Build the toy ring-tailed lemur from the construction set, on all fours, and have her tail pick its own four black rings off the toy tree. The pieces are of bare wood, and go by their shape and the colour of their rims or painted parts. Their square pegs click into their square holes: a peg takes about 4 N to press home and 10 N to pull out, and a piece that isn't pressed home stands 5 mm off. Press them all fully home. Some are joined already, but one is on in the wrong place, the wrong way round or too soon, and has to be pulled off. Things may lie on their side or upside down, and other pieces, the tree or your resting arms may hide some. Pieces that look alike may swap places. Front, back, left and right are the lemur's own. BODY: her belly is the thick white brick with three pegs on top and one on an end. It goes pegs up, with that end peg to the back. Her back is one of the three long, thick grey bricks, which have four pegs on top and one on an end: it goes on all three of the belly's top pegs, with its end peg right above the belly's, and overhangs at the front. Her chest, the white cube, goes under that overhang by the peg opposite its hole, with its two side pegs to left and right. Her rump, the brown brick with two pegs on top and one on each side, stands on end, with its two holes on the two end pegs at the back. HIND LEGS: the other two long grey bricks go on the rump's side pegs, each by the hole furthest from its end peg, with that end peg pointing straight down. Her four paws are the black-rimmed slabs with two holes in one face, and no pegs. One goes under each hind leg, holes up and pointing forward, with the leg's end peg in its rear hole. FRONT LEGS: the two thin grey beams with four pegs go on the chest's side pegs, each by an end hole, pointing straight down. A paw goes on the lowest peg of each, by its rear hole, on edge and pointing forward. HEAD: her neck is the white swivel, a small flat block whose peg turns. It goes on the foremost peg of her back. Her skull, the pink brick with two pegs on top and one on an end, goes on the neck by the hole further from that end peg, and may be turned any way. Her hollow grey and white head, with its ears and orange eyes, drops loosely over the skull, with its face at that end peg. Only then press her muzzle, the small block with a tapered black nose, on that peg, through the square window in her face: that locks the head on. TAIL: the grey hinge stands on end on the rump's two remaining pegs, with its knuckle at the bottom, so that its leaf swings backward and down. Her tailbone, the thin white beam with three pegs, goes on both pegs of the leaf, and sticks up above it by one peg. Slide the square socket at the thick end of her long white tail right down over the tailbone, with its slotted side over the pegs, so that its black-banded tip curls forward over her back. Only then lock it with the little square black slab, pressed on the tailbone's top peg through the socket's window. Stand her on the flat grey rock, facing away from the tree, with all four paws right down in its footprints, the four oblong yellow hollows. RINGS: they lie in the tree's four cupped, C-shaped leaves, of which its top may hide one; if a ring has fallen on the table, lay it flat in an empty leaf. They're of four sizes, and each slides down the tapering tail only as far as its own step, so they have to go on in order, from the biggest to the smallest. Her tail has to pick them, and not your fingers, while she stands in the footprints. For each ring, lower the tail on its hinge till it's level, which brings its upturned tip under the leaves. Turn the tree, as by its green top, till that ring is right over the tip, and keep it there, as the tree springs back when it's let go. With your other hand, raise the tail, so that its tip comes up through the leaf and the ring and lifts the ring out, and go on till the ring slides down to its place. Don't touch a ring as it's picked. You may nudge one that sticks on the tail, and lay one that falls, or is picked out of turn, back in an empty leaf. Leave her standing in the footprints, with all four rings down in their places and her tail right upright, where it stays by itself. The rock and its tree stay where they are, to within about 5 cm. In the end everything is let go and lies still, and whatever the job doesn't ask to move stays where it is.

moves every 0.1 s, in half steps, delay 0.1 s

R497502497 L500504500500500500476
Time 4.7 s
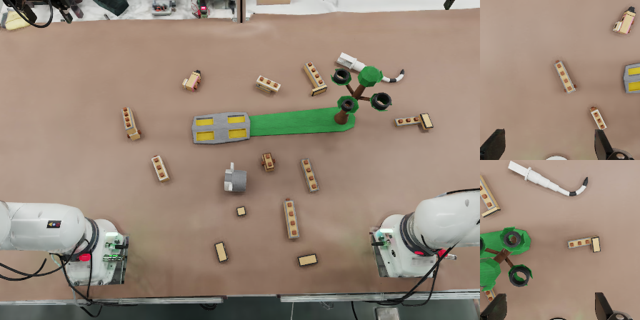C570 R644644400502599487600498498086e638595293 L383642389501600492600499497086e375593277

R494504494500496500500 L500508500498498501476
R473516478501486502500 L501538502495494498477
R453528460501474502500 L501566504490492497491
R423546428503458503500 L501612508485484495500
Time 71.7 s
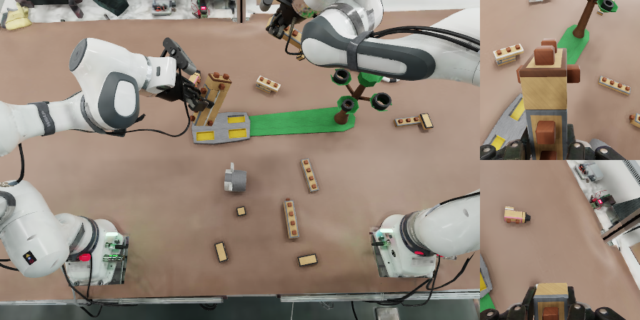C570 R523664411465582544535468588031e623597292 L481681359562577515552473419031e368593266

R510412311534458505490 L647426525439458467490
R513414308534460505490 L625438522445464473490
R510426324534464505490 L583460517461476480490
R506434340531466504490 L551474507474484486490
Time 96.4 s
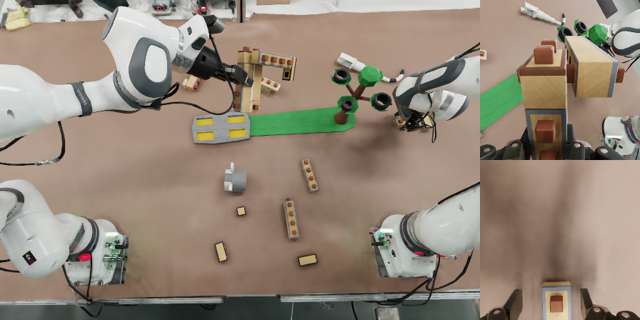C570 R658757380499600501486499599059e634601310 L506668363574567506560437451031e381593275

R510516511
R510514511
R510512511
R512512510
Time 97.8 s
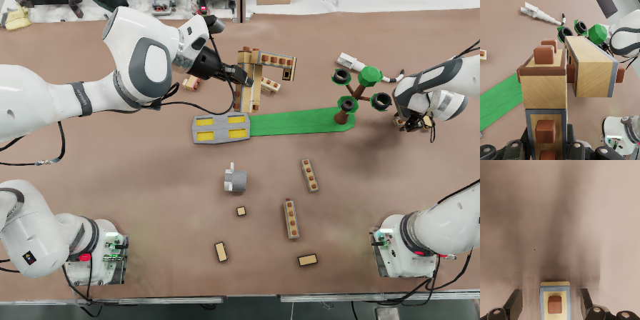C570 R658759380500600500486500599059e633603312 L506668363574567506560437451031e381593275

R506506506
R506506506
R506506506
R506506506
R506508506
R506508504
R505506502
R503504501
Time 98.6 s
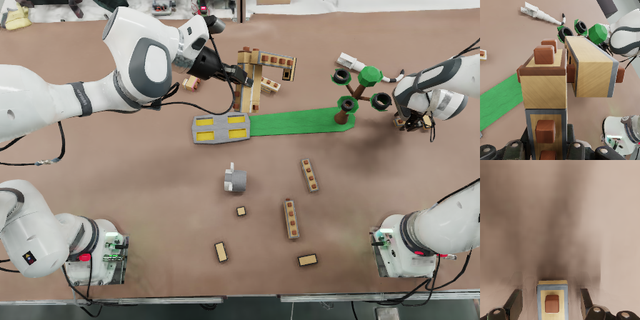C570 R659759381500600500486500599059e633603312 L506668363574567506560437451031e381593275

hold
hold
hold
R501502502500500500460
R501502502500500500460
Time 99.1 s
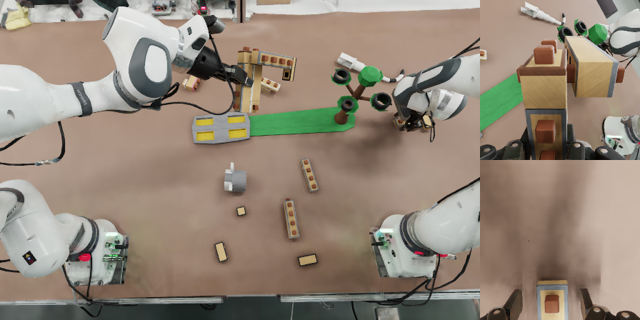C570 R659759381500600500486500599059e633603313 L506668363574567506560437451031e381593275

R503502501500500500460
R503500501500500500460
R501500502500500500469
R500500500500500500469
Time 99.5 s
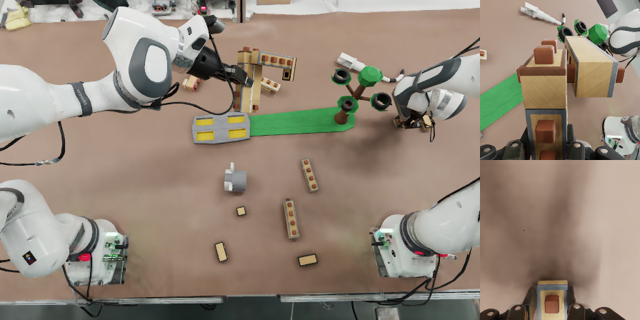C570 R659760381500600500486500599031e633603313 L506668363574567506560437451031e381593275

R500500500500500500469
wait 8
R500498500 L501500502497498499490
R500496500 L504500505
R500478500 L516502522489490498490
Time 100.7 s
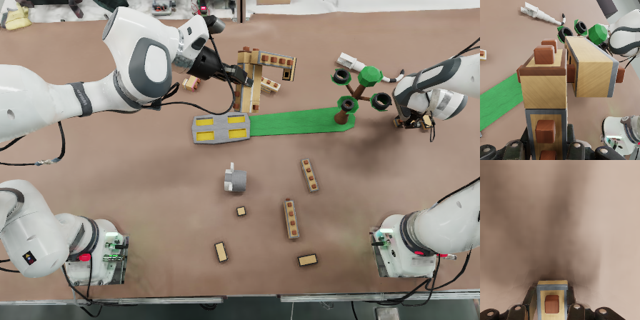C570 R659760381500600500486500599031e633603313 L506668363575566506560437451031e381593275

R500460500 L528504537483484494490
R495424498 L541506553476478492490
R489392493 L552510566474474493490
R463354486503502503490 L553514564477480496490
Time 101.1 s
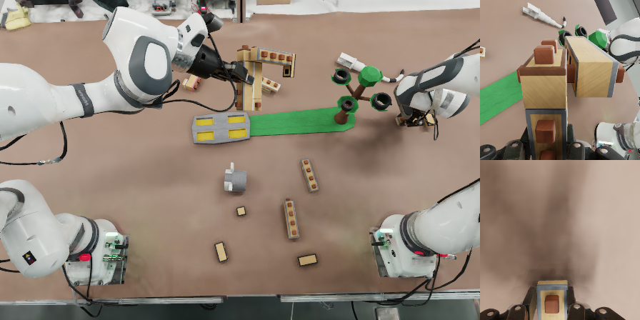C570 R661756383502600500485500599031e635602310 L507667364576564507561432460031e382594276

R443328478506504506490 L548514555482484498490
R421310465510502509490 L537512542489490498490
R410304452512502509490 L527508533491494499490
R403304444514502510490 L520506527494496500490
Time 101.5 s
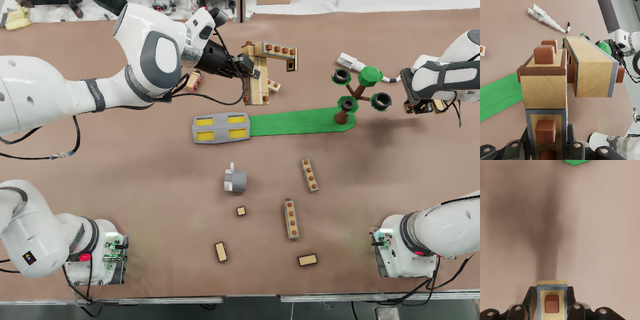C570 R656734385502600503484498599031e641595291 L511668369577563507562428468031e386594280

R402306442515502507490 L517504524496496499490
R409310444515500505490 L517504524496496499490
R419314447514500503490 L517506524496496499490
R428318449514502503490 L517506524496496499490
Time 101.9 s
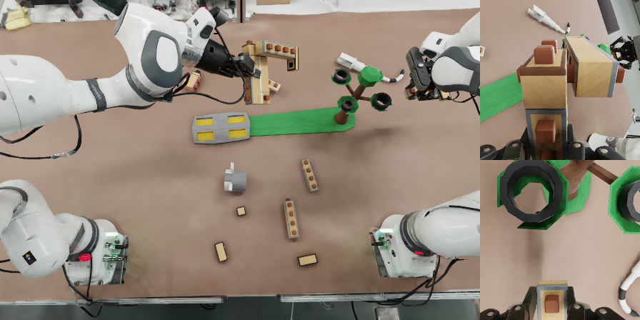C570 R640705381497599510483490598031e650594264 L511668369577563507562428469031e386595280

R433316456513504502490 L517506524
R433316463511504502490 L517506524
R428316465510504505490 L517506524
R415322465510504509490 L517506524
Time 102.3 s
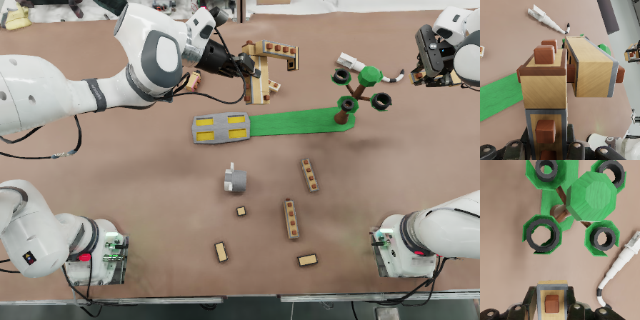C570 R629678377495598517482482597031e654598247 L511668369577563507562428469031e387595280

R409328465510504511490 L515506522
R392342461511502513490 L512508517
R380354457512502517490 L507506508
R365368451511502519490 L504502501
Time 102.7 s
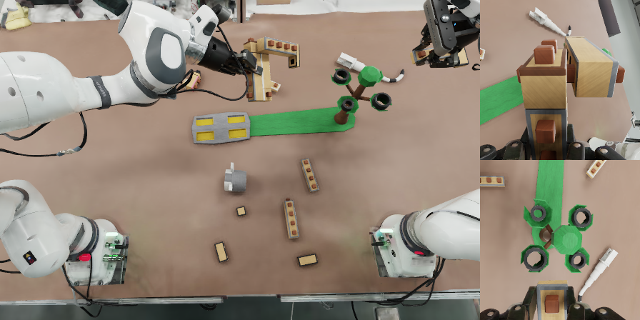C570 R614652373490596525481474595031e656600242 L513669372577563508562427471031e388595282

R357378448513502523490
R355392446510500526490 L501498497
R355402446510500526490 L501498496
R356442450507500530490 L501498496
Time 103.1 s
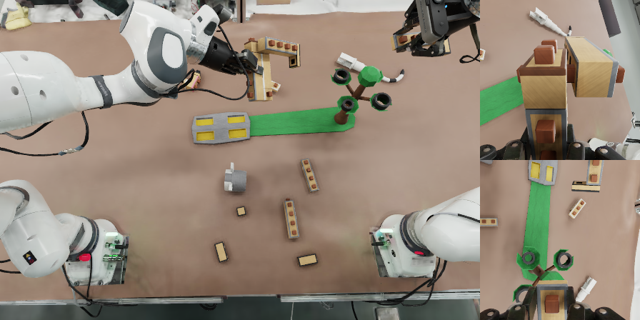C570 R590634368478592531482465592031e656600241 L513669373577563508562427471031e389595282

R356476455507500531490 L501498496
R359532458503500533490 L501498496
R362578459501498532490 L501498496
R363616458498498530490 L501498496
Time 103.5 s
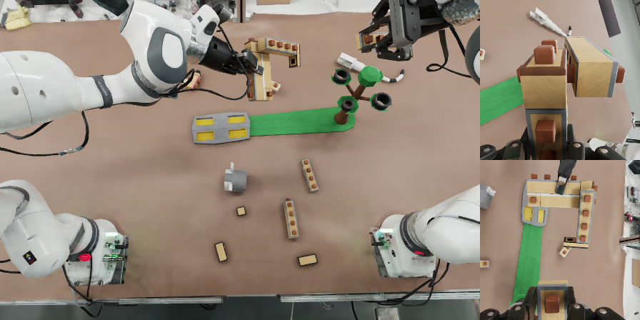C570 R566630361463586534484458589031e657600242 L513669373577563508562427471031e389595282

R365632458496498531490
R369634463494498530490
R375630467491498529490
R391616480491498522490
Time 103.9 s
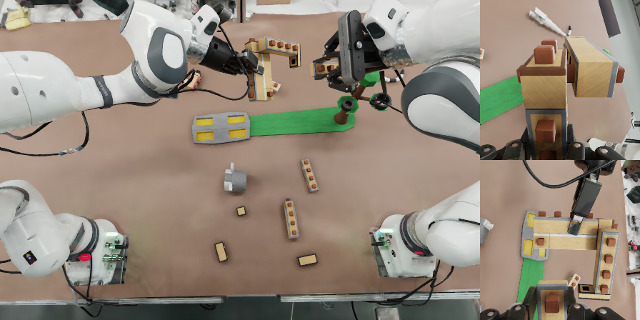C570 R544648356449579533487455588031e657599246 L513669372577563508562427471031e389595282

R402604493492498518490
R425582504495500510490
R442562510496500506490
R465538509
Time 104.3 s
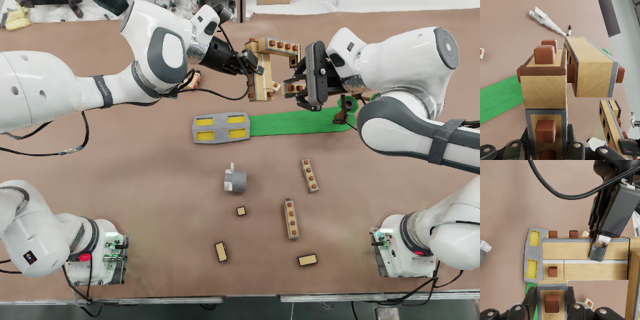C570 R530664356442576531490457590031e652595256 L513669372577563507562427471031e389595282

R477516502
R484498497
R487488494
R489486493
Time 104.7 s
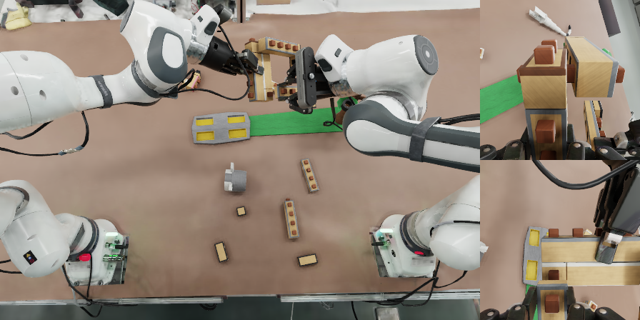C570 R528669357443576530491457590031e648594260 L513669372577563507562427471031e389595282

R491488493
R491490493
R494492494
R496492495
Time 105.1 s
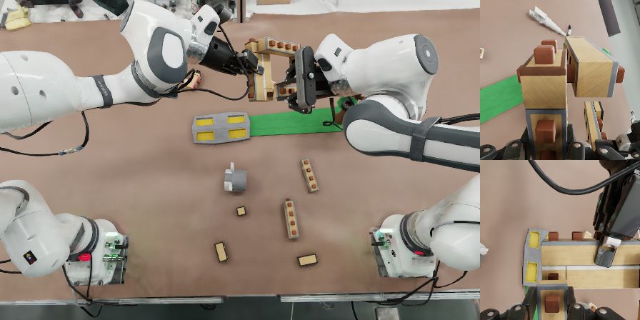C570 R527669357442576530491457590031e648594260 L513669372577563507562427471031e389595282

R497494497
R497494497
R493498498
R489504500496498501490
R489506500
R486510503
R485512505494500502490
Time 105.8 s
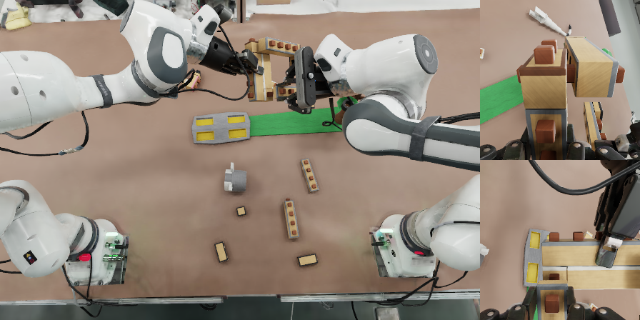C570 R527669357442576530491458590031e648594261 L513669372577563507562427471031e389595282

R483510506
R485506505
R488502502
R490498502
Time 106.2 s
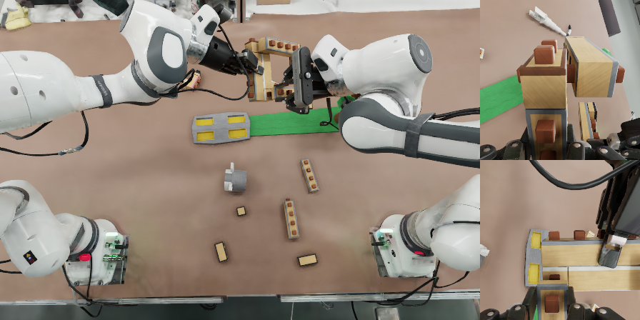C570 R526671357442576528491459591031e647593262 L513669372577563507562427471031e389595282

R491496499
R493496498
R493496498
R493496498
R493496498
R491496499
R487496500
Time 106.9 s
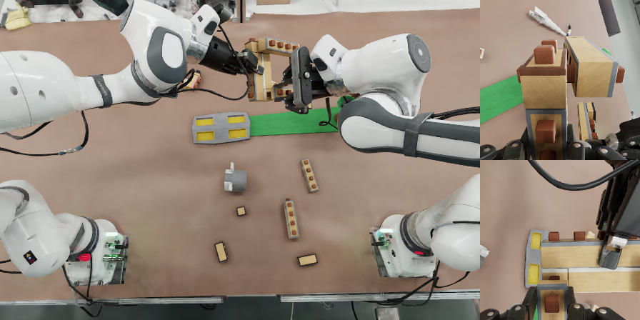C570 R525671357442576528491459591031e647593263 L513669372577563507562427471031e389595282

R490498502
R492500503
R494502502
hold
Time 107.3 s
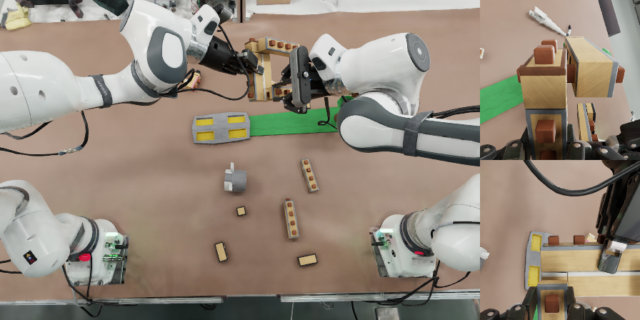C570 R524671357442576528491460591031e646593263 L513669372577563507562427471031e389595282

hold
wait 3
R498502501
R496504501
R496504501
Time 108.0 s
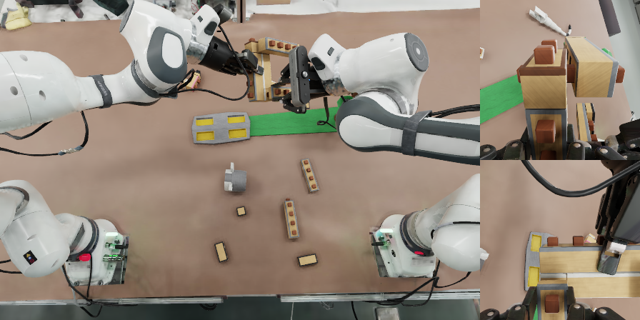C570 R524671357441576528491460591031e646593264 L513669372577563507562427471031e389595282

R498504501
hold
hold
hold
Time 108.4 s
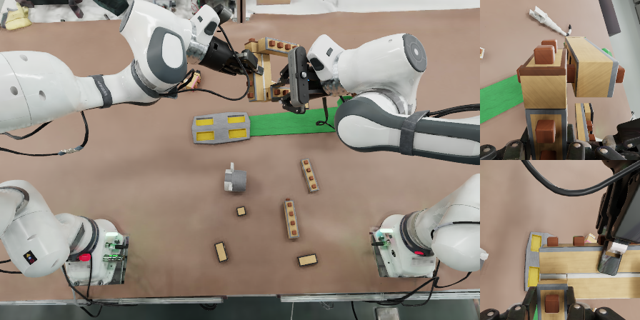C570 R523671358441576528491460591031e646593264 L513669372577563507562427471031e389595282

hold
R498500501 L499498498
R496502501 L499496498
R496504501 L499496498
R495506504
R495506504
R495506504
R495508504
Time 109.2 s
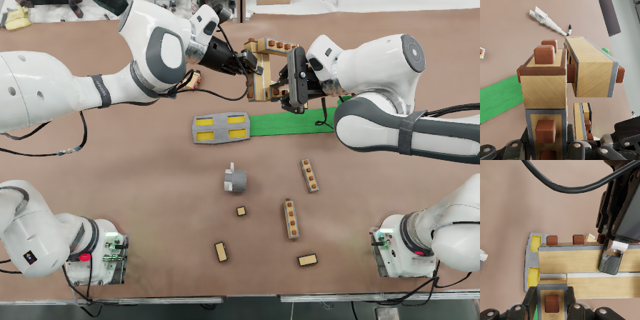C570 R523672358441576528491460591031e645593265 L513668372577563507562428471031e388595282

R492510503 L502496499
R491518503 L508490497
R489524504 L512482493497500497490
R489526504499498496490 L517476489495500493490
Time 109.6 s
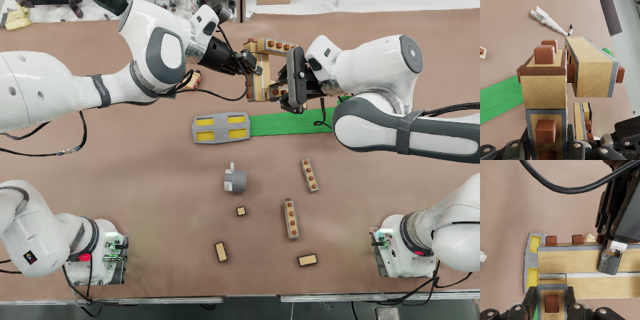C570 R522672358441576528492460591031e644593266 L512669372577564507563428471031e388595282

R490528502 L524468485495500491490
R490530502498498494490 L530460483494500489490
R490532502498498494490 L535452479493500488490
R489536500498498494490 L540446477491500486490
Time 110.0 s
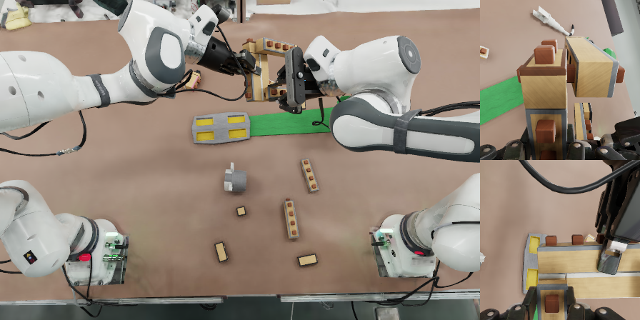C570 R522673359441576528492460591031e644592266 L512669372576564508563428471031e388595282

R489540500497498492490 L545440473490500484490
R489540500497498492490 L545440473490500484490
R490540502498498494490 L545440473493500486490
R490538502498498494490 L545440473493500486490
R489538500498498494490 L545440473493500486490
R492532501498498494490 L539450477495500487490
R494528500 L534458481496502489490
R494524500 L530464483497502491490
R496522499501498496490 L526468484499502492490
R496520499 L525468487499502492490
R497516499 L523474487500502494490
R499512498 L519478489
R503506497 L516482492501502496490
R505502496 L512488493501502497490
R505502496501498497490 L512488493
R505502496 L512488493
R505502496 L512490493
R505504496 L512490493
R507504495 L512490493
R507504495 L512490493
R507504495 L512490493
R507504495 L512490493
R507504495 L511490494
R501504496500498500490 L511490494
R497502497 L511490494
R497502497 L511490494
R497504497 L511490494
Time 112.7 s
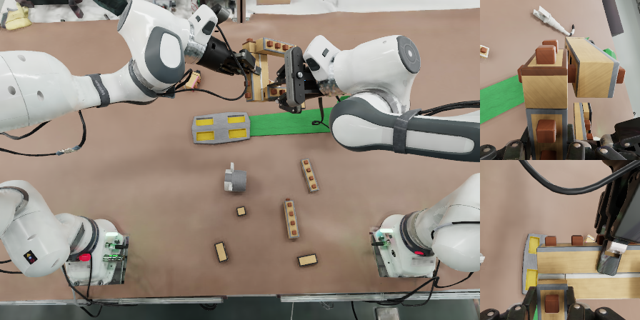C570 R521672359441575528492459591031e644592266 L512669372576564507563428472031e388595282

R499504496 L511490496
R499504496 L511490496
R499504496 L511490496
R499504496 L511490496
R499504496 L511490496
R499504496 L511490496
R497506492 L512490498
R498508490 L510488498
R498508490 L510488498
R498508490 L510488498
R498508490 L510488498
R498508490 L510488498
R498508490 L510488498
R498508490 L510488498
R498508490 L510488498
R498508490 L510488498
R497510486 L511488500
R496512482 L510488503
R496512482 L510488503
R498512484 L510488503
R498512484 L510488503
R498512484 L510488503
R498512484 L510488503
R498512484 L510488503
R498512484 L510488503
R498512484 L510488503
R501506485501500502490 L511492500
R503502486 L513494500
R505500485 L512496498
R510494486 L512496498
R512490487 L512496498
R515488488 L512496498
R515490488 L512498498
R515492488 L511500500
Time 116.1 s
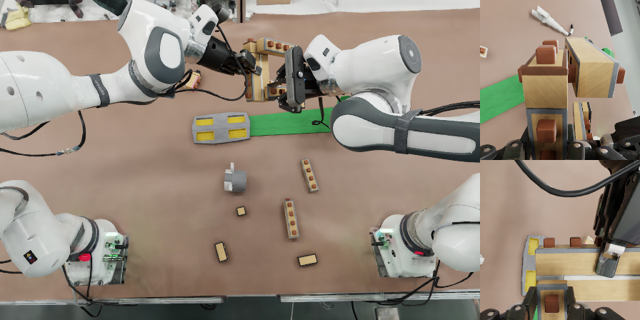C570 R521671359440575529492459591031e644593266 L512669372576564507563428471031e388595282

R515496488 L508500504
R514498486 L506500504
R512500487 L505502507
R512500487 L505502507
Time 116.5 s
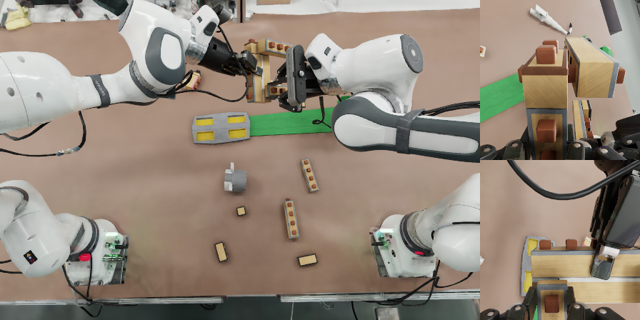C570 R521671359440574529492459591031e645593266 L513669371577564507563428471031e388595281

R512500487 L505502507
R512500487 L505502507
R512500487 L505502507
R512502487 L503502508
R512502487 L503502509
R511504490 L502502510
R509504490 L500502511
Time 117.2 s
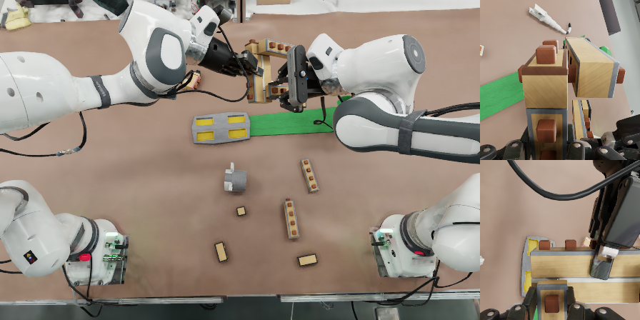C570 R522670358440574529492458591031e645593265 L513668371577563506562427471031e388595281

R507506491 L500504511
R507506491 L500504511
R507506491 L500504511
R507506491 L500504511
R507506491 L500504511
R508504493 L500504511
R504502494 L500504511
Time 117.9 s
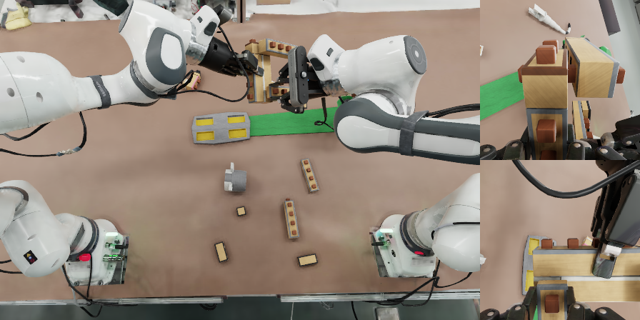C570 R523670358440575529492459591031e646593265 L513668371577563506562427472031e388595281

R503500497 L498504511
L498506511
L500506511
L499508509
